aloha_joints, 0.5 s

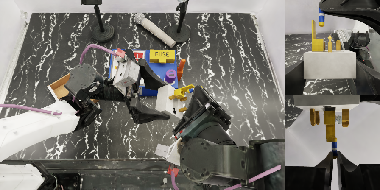R joints 81 59 67 -60 52 -83, 182 -123 327, 84 26 -47, 18 70 69, 8. L joints -42 87 43 58 57 -16, 190 -60 267, -17 -98 13, -98 18 6, 72. Camera -2 1 717, 42 0 -91, 0 -100 0
[-0.726, 1.513, 0.743, 1.011, 1.000, -0.275, 0.80, 1.417, 1.027, 1.170, -1.048, 0.911, -1.443, 0.09]

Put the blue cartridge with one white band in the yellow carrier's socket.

[-0.726, 1.513, 0.743, 1.011, 1.000, -0.275, 0.34, 1.385, 1.036, 1.127, -0.988, 0.875, -1.481, 0.00]
